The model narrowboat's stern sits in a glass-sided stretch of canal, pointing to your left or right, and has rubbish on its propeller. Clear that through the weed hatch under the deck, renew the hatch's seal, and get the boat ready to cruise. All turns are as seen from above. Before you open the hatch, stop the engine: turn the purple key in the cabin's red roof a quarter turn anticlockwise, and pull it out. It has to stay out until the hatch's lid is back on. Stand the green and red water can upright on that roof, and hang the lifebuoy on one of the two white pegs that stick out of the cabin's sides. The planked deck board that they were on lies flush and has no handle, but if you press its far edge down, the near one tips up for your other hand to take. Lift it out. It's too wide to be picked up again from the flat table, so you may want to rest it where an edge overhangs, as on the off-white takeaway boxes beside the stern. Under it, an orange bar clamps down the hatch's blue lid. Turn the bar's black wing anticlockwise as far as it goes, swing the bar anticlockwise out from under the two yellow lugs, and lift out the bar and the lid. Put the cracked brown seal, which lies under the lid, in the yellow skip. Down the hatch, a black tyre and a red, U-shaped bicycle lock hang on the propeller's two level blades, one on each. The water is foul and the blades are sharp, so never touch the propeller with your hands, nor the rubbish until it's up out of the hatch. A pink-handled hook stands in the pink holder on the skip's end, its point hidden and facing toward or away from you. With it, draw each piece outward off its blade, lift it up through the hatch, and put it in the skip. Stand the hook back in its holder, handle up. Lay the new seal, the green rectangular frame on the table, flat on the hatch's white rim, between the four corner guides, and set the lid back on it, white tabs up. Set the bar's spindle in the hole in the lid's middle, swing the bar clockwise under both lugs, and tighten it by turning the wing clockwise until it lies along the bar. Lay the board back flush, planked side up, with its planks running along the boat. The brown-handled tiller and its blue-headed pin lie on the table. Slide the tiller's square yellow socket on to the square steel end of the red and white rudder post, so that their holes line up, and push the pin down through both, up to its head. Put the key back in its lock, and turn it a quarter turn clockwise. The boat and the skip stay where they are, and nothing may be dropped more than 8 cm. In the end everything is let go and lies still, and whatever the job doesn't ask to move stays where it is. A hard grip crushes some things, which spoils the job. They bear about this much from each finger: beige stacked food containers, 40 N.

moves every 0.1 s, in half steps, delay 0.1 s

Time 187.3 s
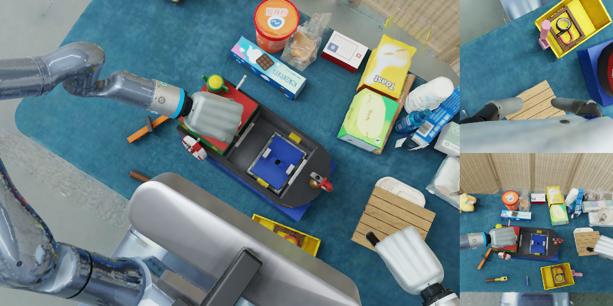C580 R577711233486598490444500583037e574616174 L488712300487599490593509465024e406618289

L459498513499490503500
L442498516499488503500
L427500523498484504500
L456500512499490503500
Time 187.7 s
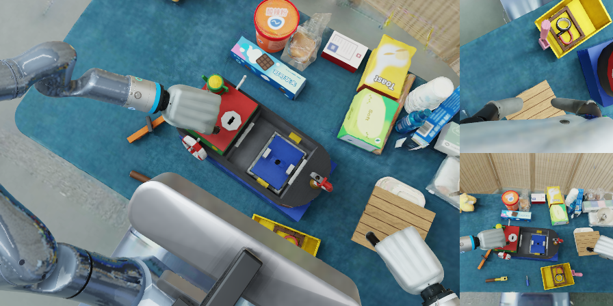C580 R577711233486598490444500583037e574616174 L477711304486598488596511472024e401615285

L458500511499490503505
L444500515498488504505
L428502524498484504500
L457502514499490503500
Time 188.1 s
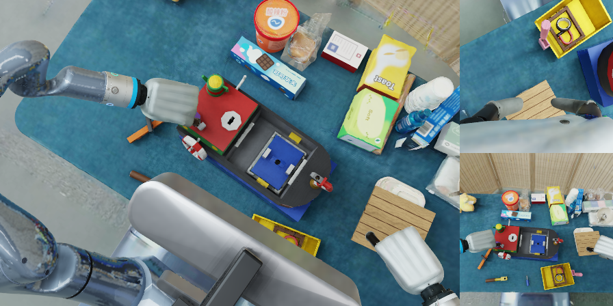C580 R577711233486598490444500583037e574616174 L466711307485598486597513480025e397612281

L458510511499488503500
L444516515499484503500
L431522521498480504500
L461512512498488504500e498498497
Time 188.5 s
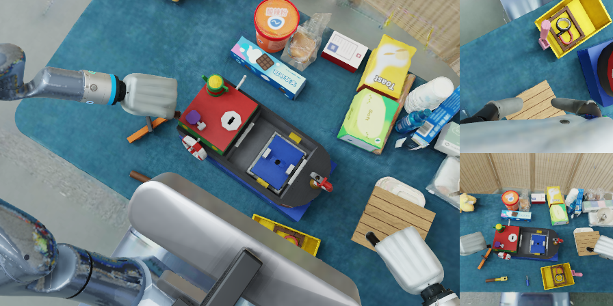C580 R577711233486598490444500583037e574616174 L455714310484597484598515490025e394612279

L468526510498488504505e499506505
L467544511499484503505
L455560511497478507500
L469566507496480505505
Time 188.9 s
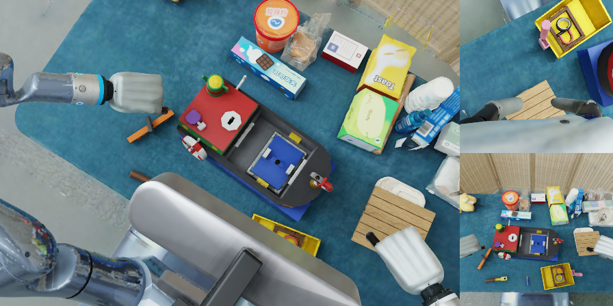C580 R577711233486598490444500583037e574616174 L448722312482597482598518500027e392616280

L485570502496482505505
L491572501496482505500
L495542499497488502500
L498544497496488500500
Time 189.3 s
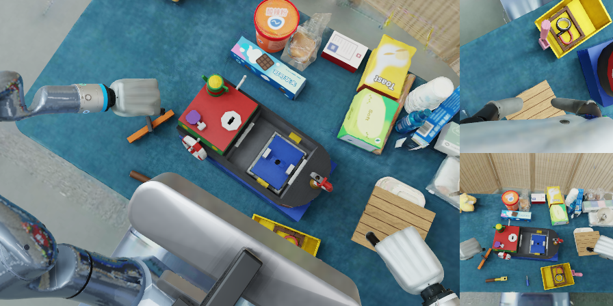C580 R577711233486598490444500583037e574616174 L445734313481596478597521510028e388625284

L503556501498488501500
L500562496497486502500
L501548497497488502500
L501538497497490502500
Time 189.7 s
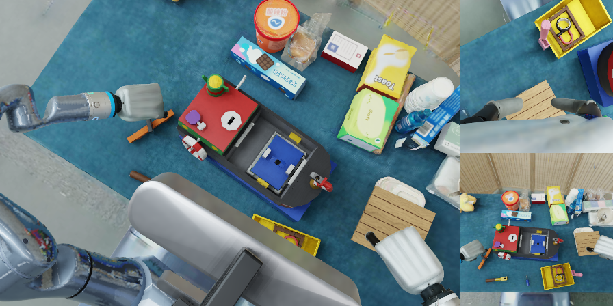C580 R577711233486598490444500583037e574616174 L445745313482595476596522517028e385634285

L499530498498492501500
L499526498498492501500
L499520498498494501500
L501516497e499514503
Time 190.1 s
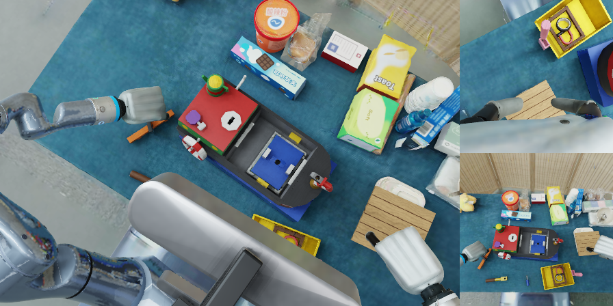C580 R577711233486598490444500583037e574616174 L445750313482595475595524521028e383641285

L500514500498496501500
L502514499
L502514499
L499514498500496500500
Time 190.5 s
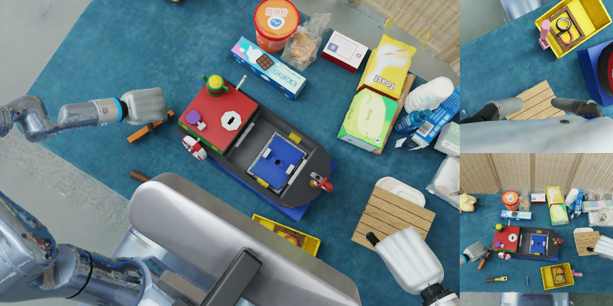C580 R577711233486598490444500583037e574616174 L446753313482595474594524523028e382643285

L499508498
L500504496
hold
hold
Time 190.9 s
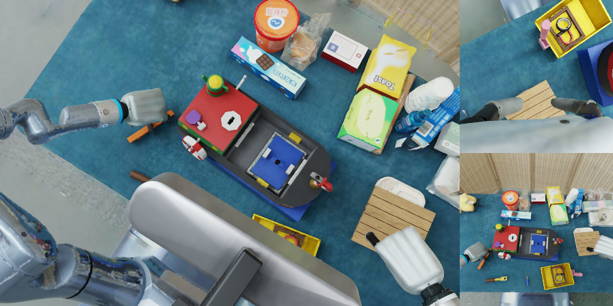C580 R577711233486598490444500583037e574616174 L445754313482595474594524524028e381646285

L500514500
L500524500
L501524497
L501518497500500500496
L502516499
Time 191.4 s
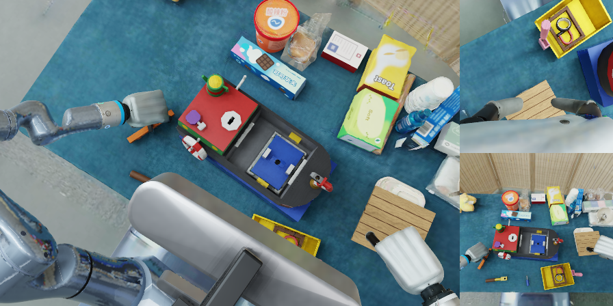C580 R577711233486598490444500583037e574616174 L446758313482595475594524524028e382650285

L500516500
L499514498
L501512497
L501510497500502500485
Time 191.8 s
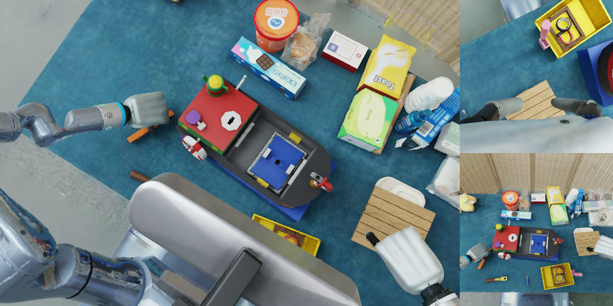C580 R577711233486598490444500583037e574616174 L445761313482595474594524524028e382652285

L499510498500502500485
L502506499500502500483
L502502499500500500488
L502500499500500500494
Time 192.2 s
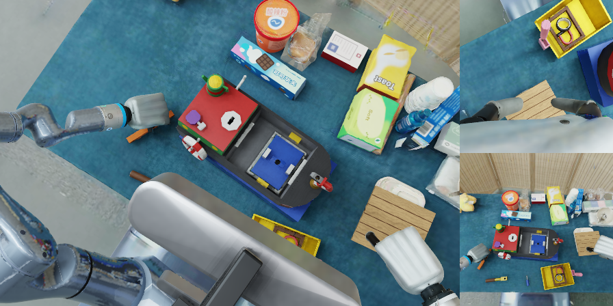C580 R577711233486598490444500583037e574616174 L445762313482595475594524524011e382653285

L502500499498500501494
L502500499500500500494
hold
hold
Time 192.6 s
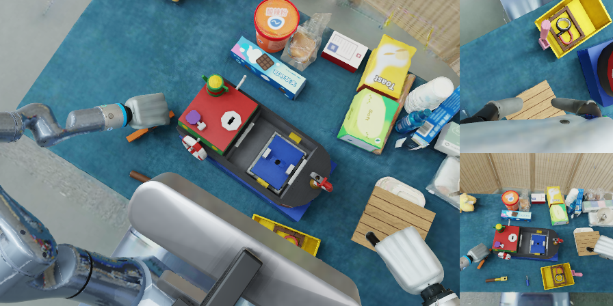C580 R577711233486598490444500583037e574616174 L445762313482595475594524524011e382652285

hold
hold
L502470499498498501494
L503440498
L510410505493494504494
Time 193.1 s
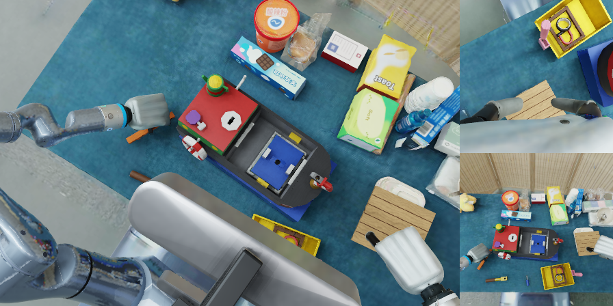C580 R577711233486598490444500583037e574616174 L446756312482595473594524524011e383646285

L515398502489488509494
L526388505490486511494
L527390498485482509494
L526390501486484511494
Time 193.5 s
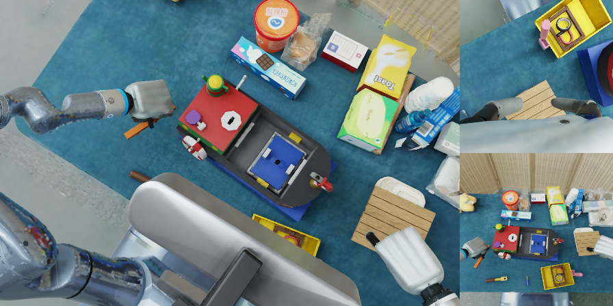C580 R577711233486598490444500583037e574616174 L451734311480590462589533530010e389626284

L526390501486486511494
L529390499487488510494
L527392498487488513494
L534392494487486513494
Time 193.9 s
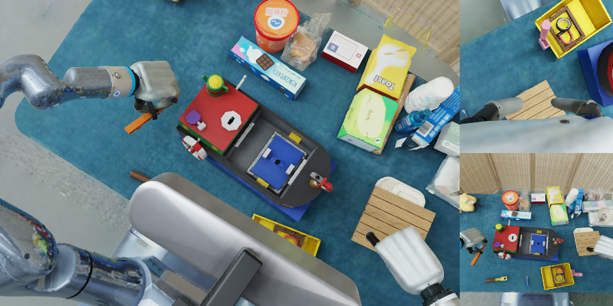C580 R577711233486598490444500583037e574616174 L457712311478583450583544536010e395611278

L540394490487484510494
L549424484494486506494
L556452480499486505494
L555466483501486506494
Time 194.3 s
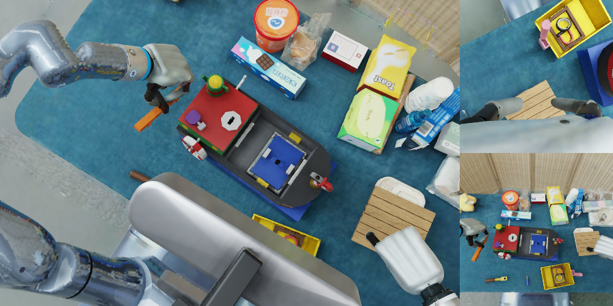C580 R577711233486598490444500583037e574616174 L467696307482578440575550544010e403604276

L561488484508488505494
L560510480511488503494
L561520477511490503494
L537510492508498502494
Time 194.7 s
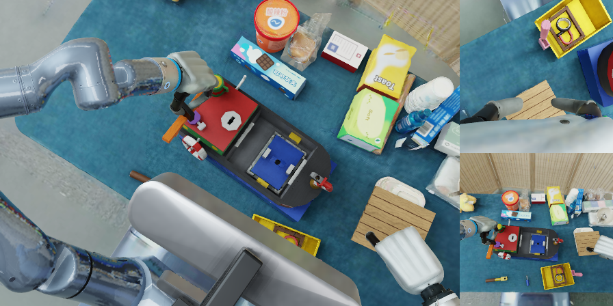C580 R577711233486598490444500583037e574616174 L480696303490580441568549555010e413603279

L534518491511498503494
L546528484512488500494
L558532477514494501494
L534520491511498503494
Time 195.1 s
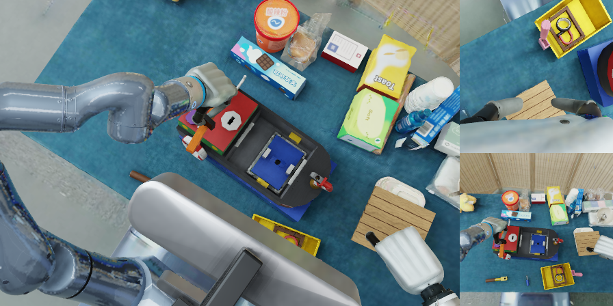C580 R577711233486598490444500583037e574616174 L490701299495584446564545563010e424604281

L533522489511498503494
L547528486512488500494
L559532478512492500494
L536520490508496502494
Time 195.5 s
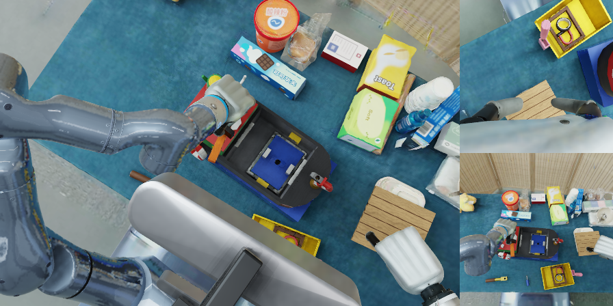C580 R577711233486598490444500583037e574616174 L499706295498587451559540570010e438607281

L535522488510494501494
L549528484512486500494
L558534477512490500494
L534520487507494500494
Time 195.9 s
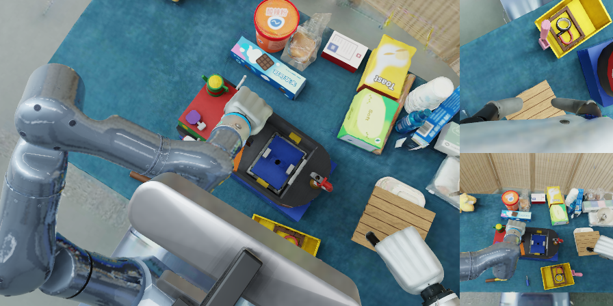C580 R577711233486598490444500583037e574616174 L509712292503590457554535577010e453612278

L534522487508494502494
L547526486512488500494
L551532476510492501494
L536522486507494500494
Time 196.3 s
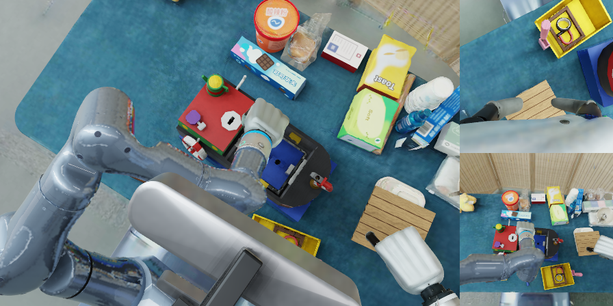C580 R577711233486598490444500583037e574616174 L518717288505593463549530582010e465619273

L526518489507494500494
L524516493507494500494
L522514489504496500494
L517510494503496501494
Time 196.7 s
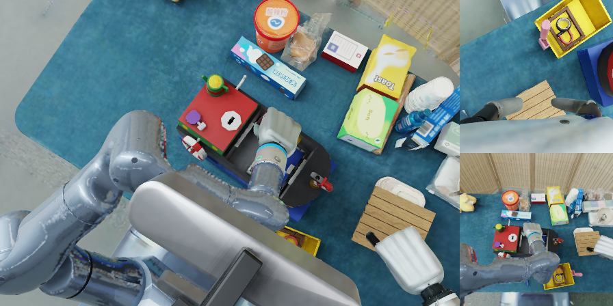C580 R577711233486598490444500583037e574616174 L524720286507594466546527585010e473624268

L514508496503496501494
L510508497
L510506497503496501494
L511506498
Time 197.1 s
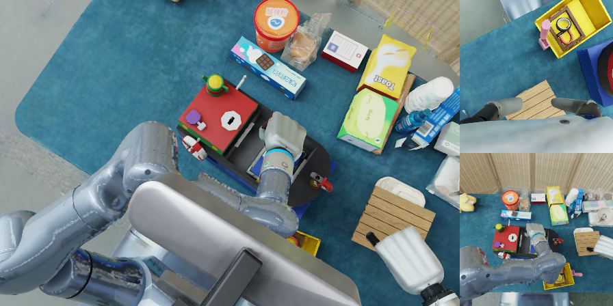C580 R577711233486598490444500583037e574616174 L526722285508594468543526587010e476627265

L510506497503498501494
L508504498
hold
hold
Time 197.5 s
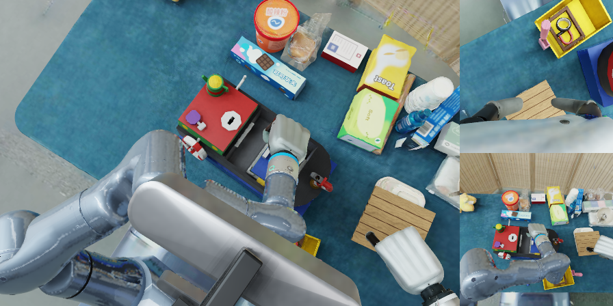C580 R577711233486598490444500583037e574616174 L528723284508595469542525587010e478629263

hold
hold
L498524501505502497494
L497542502509502495494
L495538499506504499494
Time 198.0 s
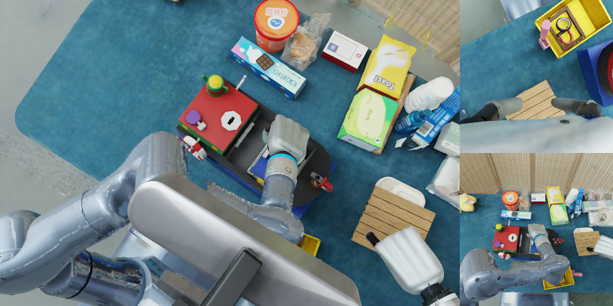C580 R577711233486598490444500583037e574616174 L527727285510595472543521588010e478631262

L500528500504504500494
L501526502503504498494
L500520500
L498516501
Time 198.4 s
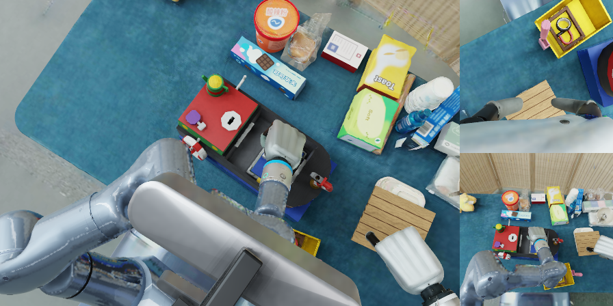C580 R577711233486598490444500583037e574616174 L527732285511596474545519587010e480634261

L500516500
L501510502
L503510501
L503512501
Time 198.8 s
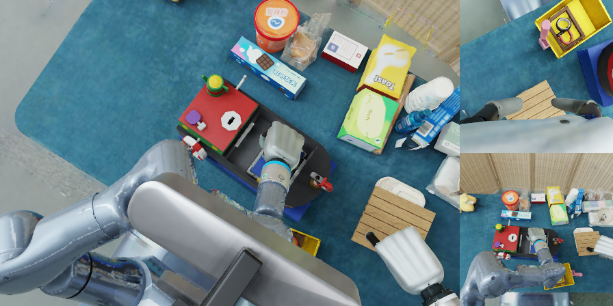C580 R577711233486598490444500583037e574616174 L527734285511596474545518587010e481636261

L500512500
L498506501
hold
L503500501498506501514
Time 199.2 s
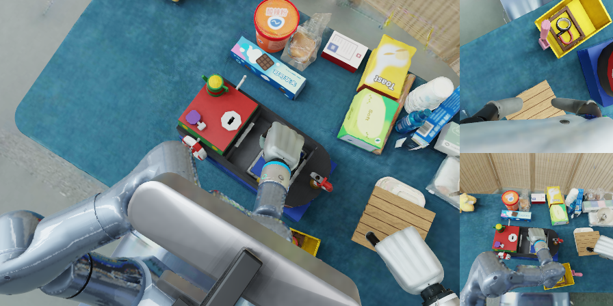C580 R577711233486598490444500583037e574616174 L527735285511596474545519587010e481637261

L503498501495510503507
L504496502493512504513
L505496501493512504513
L503498498494522501508
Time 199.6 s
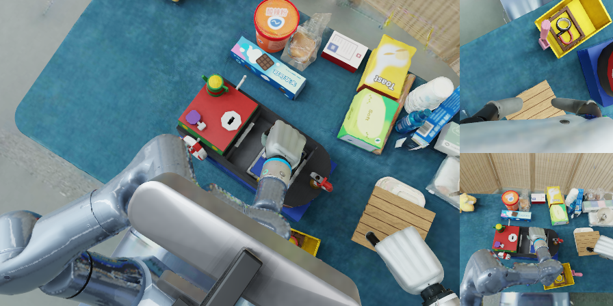C580 R577711233486598490444500583037e574616174 L528735285504595469553524581018e478634265

L503498498497534499500
L502498503500538500500
L502498503499540498500
L499500503499540498500
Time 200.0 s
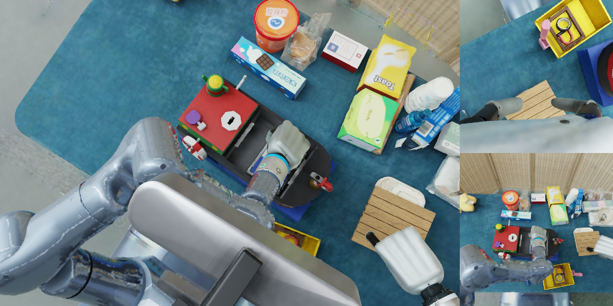C580 R577711233486598490444500583037e574616174 L528735284496595469571524566018e474631270

L500498504500538500500
L501498502500538500500
L501500502499540498500
L498502501500540500500
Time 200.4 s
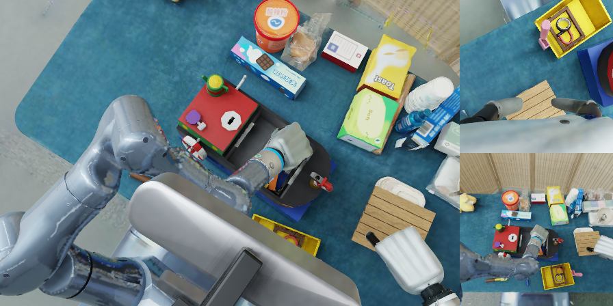C580 R577711233486598490444500583037e574616174 L528735284488595471587524543018e468629277

L498500504500538500500e462496534
L498500501500538500500
L497500502500540500500
L497500502500540500500
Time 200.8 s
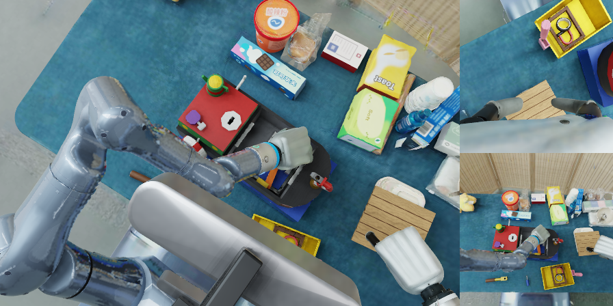C580 R577711233486598490444500583037e574616174 L527735285480595476596524517018e460630285

L498500501500540500500
L500500500498540501500e446528542
L498500501497538499500e447532539
L498500497492516498500
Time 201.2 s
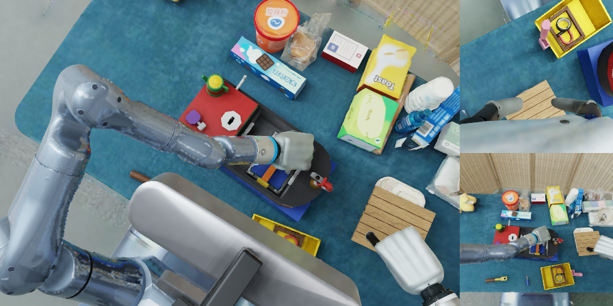C580 R577711233486598490444500583037e574616174 L528735286474595482596524490018e451633291

L497500495500508500500
L500500496
hold
hold
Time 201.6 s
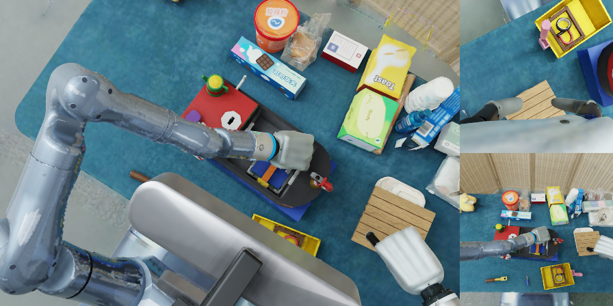C580 R577711233486598490444500583037e574616174 L527735286474595484596524487018e449634293

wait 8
L496502498498492501493
L495504499498484501493
L496504500500488500484
L496502505500494500485e494508506
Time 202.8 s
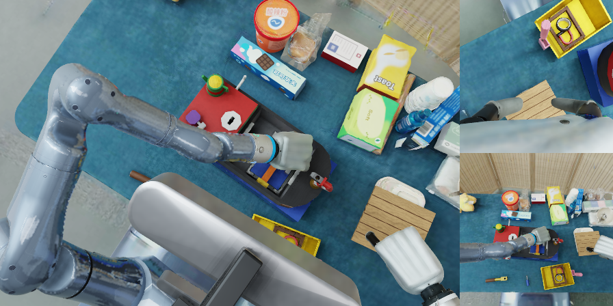C580 R577711233486598490444500583037e574616174 L527735284475595481597524492014e450634292

L497502507500496500490e492508507
L497502507500496500491
L497504507500496500491
L498502508500506500491
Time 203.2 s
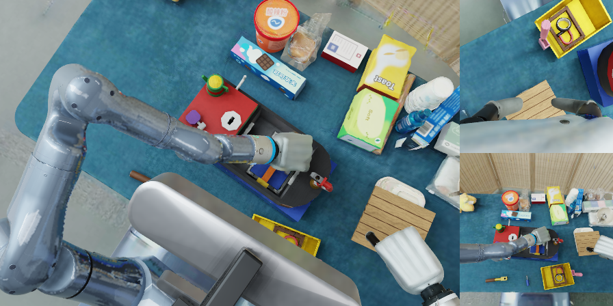C580 R577711233486598490444500583037e574616174 L527735284475595481597524492014e449635293

L500502507500518500491
L502502503500522500491
L502500499500524500491
L504500495500524500491
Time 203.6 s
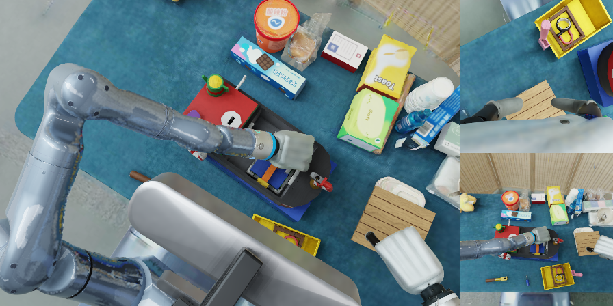C580 R577711233486598490444500583037e574616174 L527735286473595485595524480013e447636294

L505500492500524500491
L507500489500526500491
L508498486500528500491
L508498486502534499491
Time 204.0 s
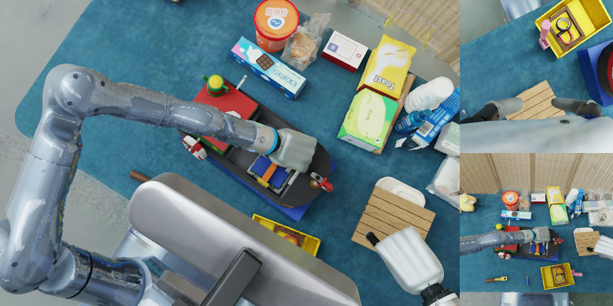C580 R577711233486598490444500583037e574616174 L528735287470595488591525466013e446637295

L505498485502540499491e524498490
L502498485504540495491e521498492
L502498485502534492491
L501500486503534489491
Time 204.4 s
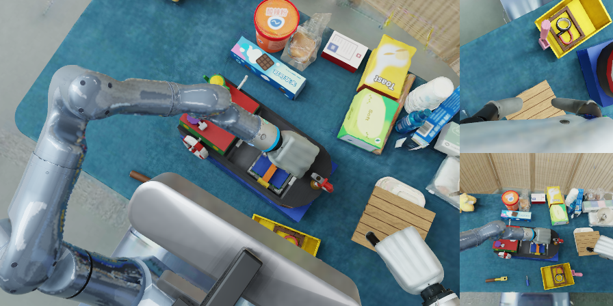C580 R577711233486598490444500583038e574616174 L528735287472596502578524442014e448639294

L499500487506536487491
L498500485508536486491e501510502
L496500486507536484490e504508500
L498500485504534484490
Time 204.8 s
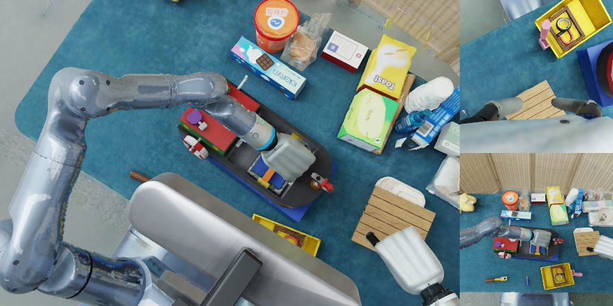C580 R577711233486598490444500583038e574616174 L528735287483598514567522429015e447643295

L497500483503534482490
L495500484503534482490
L495502484505534481490
L497502483505534481490e510524497
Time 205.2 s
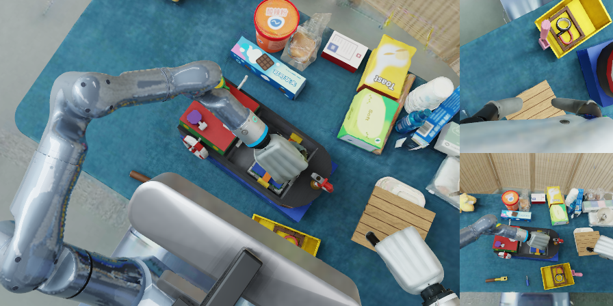C580 R577711233486598490444500583038e574616174 L529735287500598521552518417017e446647296

L495504484505534481490e519524493
L494504483501522490490
L494504483497510499490
L494502483495492510514
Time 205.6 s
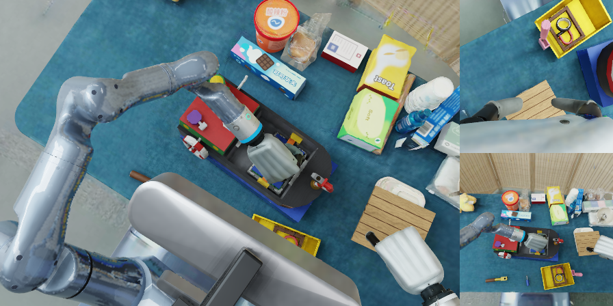C580 R577711233486598490444500583038e574616174 L529734288512597523543516411018e448649295

L494502483492478519500
L496500481492474521509
L501496497495470522500
L505494516502480511500
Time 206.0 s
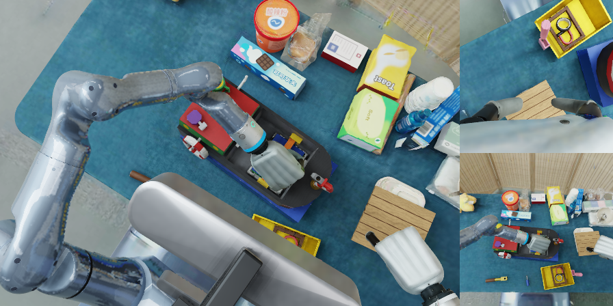C580 R577711233486598490444500583038e574616174 L527734283492598516556518419023e448644295

L507496515504494500500
L502500511
L502500511
L503500510
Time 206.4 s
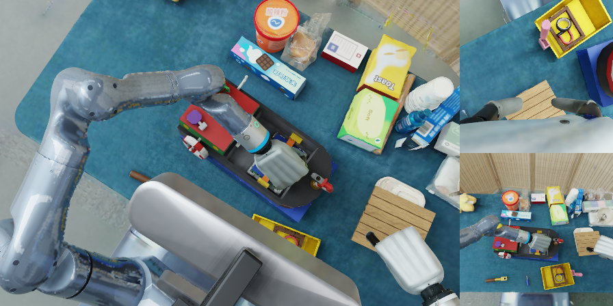C580 R577711233486598490444500583038e574616174 L528734284491598517556519420023e449642295

L503500510
L501500506
hold
hold
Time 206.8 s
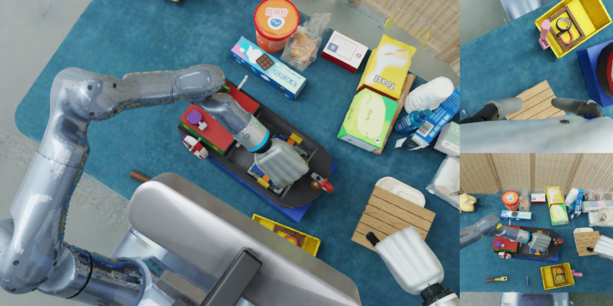C580 R577711233486598490444500583038e574616174 L528734285492598517557519420023e448642295

hold
L501500502496486505500
L501500502493472509500
L503500501493468509496
L504500502492466510500
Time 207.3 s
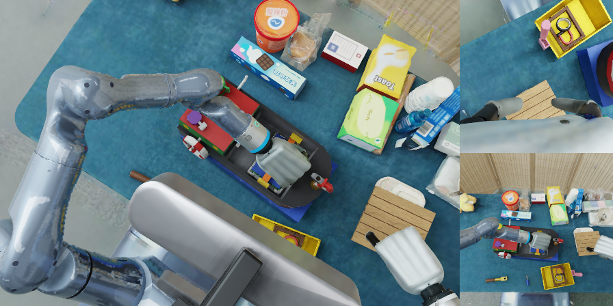C580 R577711233486598490444500583038e574616174 L528735285483598510570519431023e448639294

L502500503493466511500
L503500501493468511500
L503500501492468510500
L508500505493466509500
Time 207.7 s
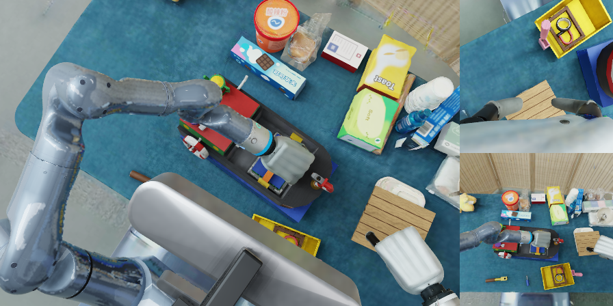C580 R577711233486598490444500583038e574616174 L527735284475597501581521445023e448636294

L506502506493464511494
L500500500500500500494
L500500500500500500500
L498494501
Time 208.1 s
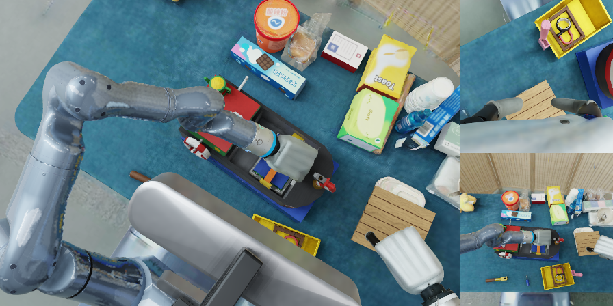C580 R577711233486598490444500583038e574616174 L528734283473596494586521453020e448634293

L498494501
L497496502
L497502502
L497502502
